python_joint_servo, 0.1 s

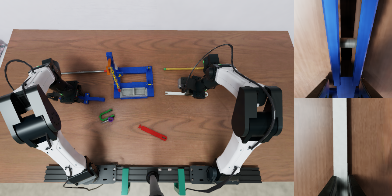R joints 2 119 75 -45 -26 -87, 368 -170 17, 2 43 -90, 100 -3 0, 13. L joints 21 119 79 -56 13 -64, 337 350 16, -2 -25 -97, 100 -5 0, 34. Camera 60 34 796, 34 -1 -94, 0 -100 1
right.servo_j([0.031, 2.070, 1.304, -0.778, -0.446, -1.513])
right.gripper.move(0.013)
left.servo_j([0.375, 2.086, 1.383, -0.982, 0.231, -1.118])
left.gripper.move(0.034)

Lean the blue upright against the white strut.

right.gripper.move(0.000)
left.servo_j([0.379, 2.088, 1.386, -0.986, 0.239, -1.113])
left.gripper.move(0.000)
